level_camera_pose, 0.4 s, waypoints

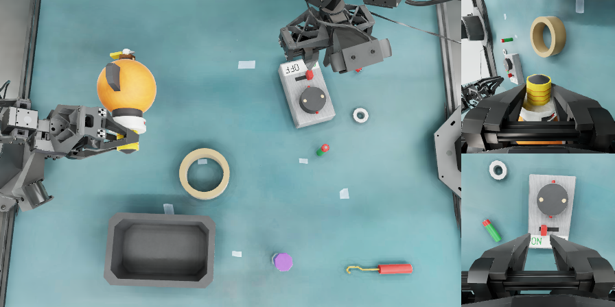R 175 688 315, 8 96 -25, -95 0 -31, 27. L -161 636 153, 78 62 0, -62 78 -1, 31. Camera 781, 2 98 20, 100 -2 0
R544672329508596475405500469027 L460659288578562500438578499031

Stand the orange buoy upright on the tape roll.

R543672328507597475405499469026 L462659287583556500444581483000
